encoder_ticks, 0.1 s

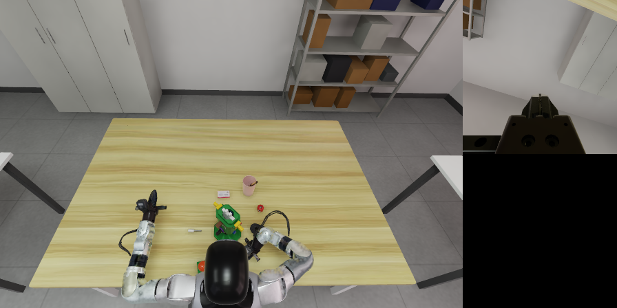R joints -48 -57 77 6 22 -22 64, 159 -70 47, -43 59 -68, -80 -60 -2, 13. L joints -3 67 3 -2 -85 -3 0, 370 316 266, 100 0 10, 3 94 -33, 0. Camera -130 5 1116, 65 -2 -76, 0 -100 3
1504,1400,2922,2116,2301,1798,2777,13,2015,2805,2084,2023,1085,2009,2050,0

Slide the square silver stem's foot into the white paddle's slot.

1528,1148,2869,1910,2249,1784,2643,0,2015,2805,2084,2023,1085,2009,2050,0
